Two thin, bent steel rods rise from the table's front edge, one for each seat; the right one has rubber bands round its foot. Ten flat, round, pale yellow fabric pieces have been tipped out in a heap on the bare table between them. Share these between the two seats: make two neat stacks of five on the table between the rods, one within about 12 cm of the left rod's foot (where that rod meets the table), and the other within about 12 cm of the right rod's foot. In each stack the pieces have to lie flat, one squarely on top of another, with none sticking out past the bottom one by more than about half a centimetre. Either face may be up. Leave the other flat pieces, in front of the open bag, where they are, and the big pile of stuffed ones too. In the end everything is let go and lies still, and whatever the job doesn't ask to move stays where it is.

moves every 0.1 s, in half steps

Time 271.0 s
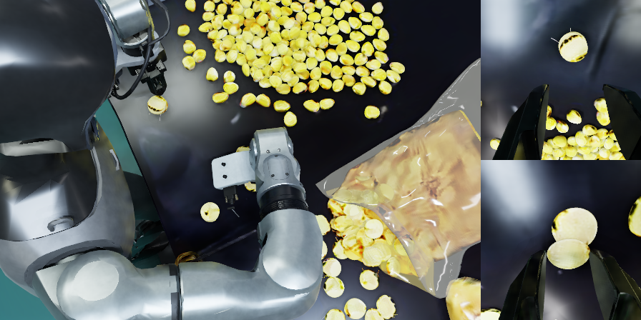C571 R514676295500600500492500600032e515609252 L465655334500600499451501587042e427592352

R499502502502502501494
R497502501502502501504
hold
R497488501
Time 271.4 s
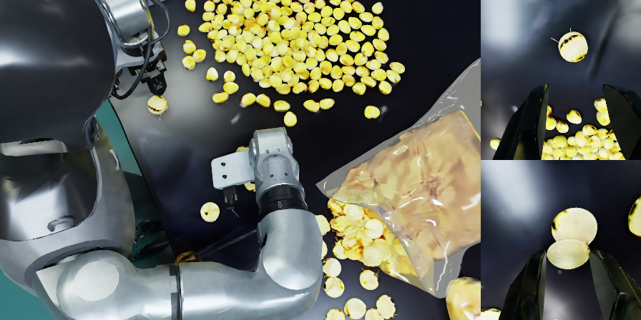C571 R514676295500600501492500600032e515609252 L465655334500600499451501587042e427592352

R497474501
R467460485499510502500
R439452470499522502500
R396466449499530502500
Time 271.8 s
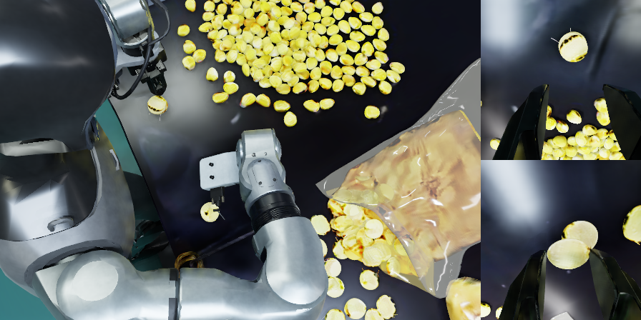C571 R508671292500600500499500600032e516608249 L465655334500600499451501587042e427592352

R372484438499536502500
R393504445500532500500
R428516456501528498500
R469520475499518497500
